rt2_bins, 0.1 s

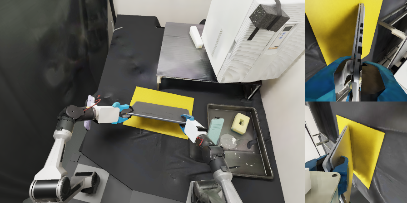R 314 -168 132, 72 22 -66, -69 7 -72, 16. L 318 98 154, 50 -59 -63, 75 -7 66, 12. Camera -111 -40 969, 53 3 -85, 8 -100 1

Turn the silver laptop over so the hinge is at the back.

0 124 129 128 129 129 130 252 122 129 129 130 128 130 255
